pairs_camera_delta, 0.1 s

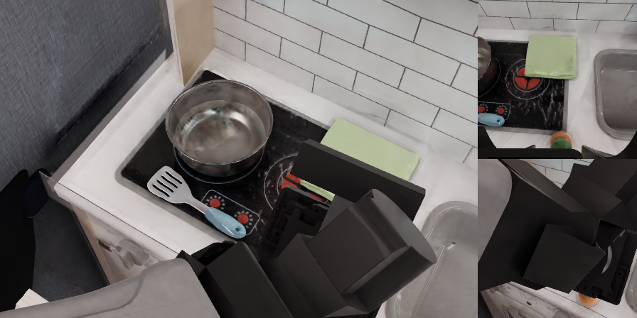R 71 120 564, 30 -12 95, 89 40 -23, 56. Camera 610, 0 -53 -85

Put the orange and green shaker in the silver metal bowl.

position x=+6 y=+13 z=+22 rotation rx=-0.7 ry=+2.3 rz=+2.9 grip=+1
